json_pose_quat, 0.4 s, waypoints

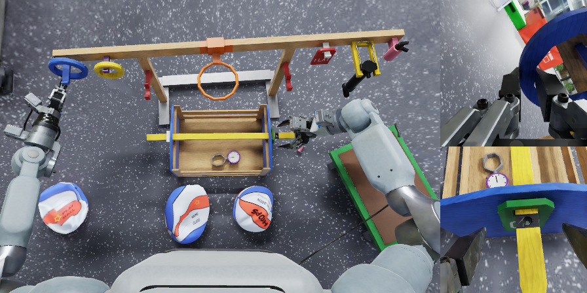R 446 -217 166, 1 64 -77, 100 -1 0, 77. L 596 487 346, 98 -17 -13, 3 -51 86, 15. Camera 155 -8 1213, 24 1 -97, 0 -100 -1
{"right": {"position": [0.446, -0.217, 0.166], "rotation": [0.240, -0.667, -0.662, -0.243], "gripper": 0.077}, "left": {"position": [0.596, 0.487, 0.346], "rotation": [0.377, 0.680, 0.319, 0.541], "gripper": 0.015}}

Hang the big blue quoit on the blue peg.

{"right": {"gripper": 0.078}, "left": {"position": [0.601, 0.486, 0.334], "rotation": [0.379, 0.679, 0.320, 0.542], "gripper": 0.000}}
